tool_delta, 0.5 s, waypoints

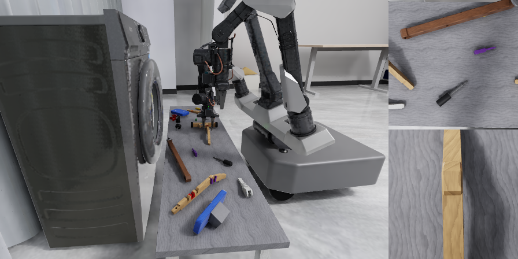R 72 437 1098, 0 99 -12, -100 0 1, 31. L 100 218 794, 0 100 0, -9 0 100, 50. Camera 770, 0 37 93, 100 1 0

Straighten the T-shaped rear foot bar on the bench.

R500500498500500500469 L500500500500500500499
